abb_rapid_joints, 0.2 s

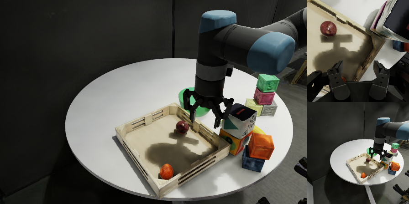R joints -179 -75 114 -129 -90 63, 510 143 155, 0 0 -100, -89 -46 0, 60. Camera 208 521 555, 69 -45 -57, -57 -82 -5
MoveAbsJ [-179.0,-75.0,114.4,-129.3,-90.0,63.3], vmax, fine, tool0;
g_MoveTo 59.8;

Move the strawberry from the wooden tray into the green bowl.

MoveAbsJ [-165.5,-63.6,109.0,-135.3,-90.0,50.5], vmax, fine, tool0;
g_MoveTo 60.2;
